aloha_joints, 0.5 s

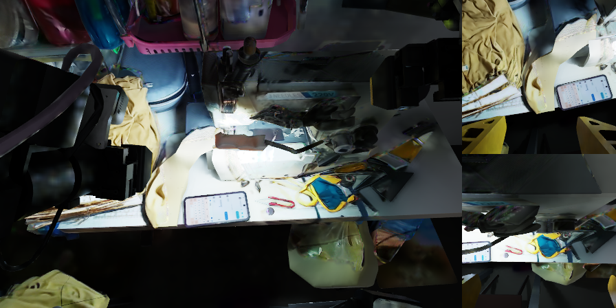R joints -12 77 98 -83 -6 -11, 277 -271 396, 48 0 -88, 1 -100 0, 94. L joints -26 58 62 -60 -8 -14, 240 142 310, 57 -11 -82, -17 -99 1, 53. Camera 49 -2 649, 49 -5 -87, -6 -100 3
[-0.457, 1.010, 1.082, -1.046, -0.147, -0.238, 0.57, -0.214, 1.343, 1.707, -1.450, -0.101, -0.190, 1.00]

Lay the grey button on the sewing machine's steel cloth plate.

[-1.028, 1.130, 0.705, -0.607, -0.550, -0.732, 0.38, -0.214, 1.343, 1.707, -1.450, -0.101, -0.190, 1.00]
